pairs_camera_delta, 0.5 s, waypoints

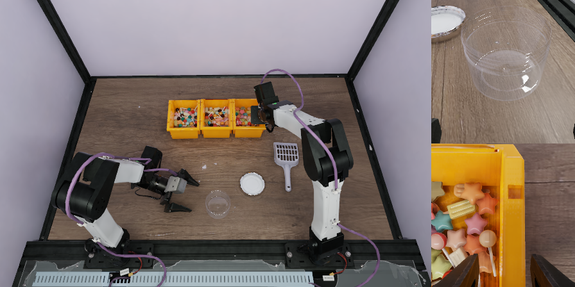R 177 -108 1111, 0 -6 100, 100 -1 0, 35. L -79 176 950, 89 39 23, -24 83 -50, 87. Camera 945, -1 -52 -85

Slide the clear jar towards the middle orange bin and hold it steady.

R: position x=+1 y=-6 z=-11 rotation rx=+1.1 ry=+0.0 rz=+0.8 grip=+1 | L: rotation rx=+0.2 ry=+0.0 rz=+0.0 grip=+1
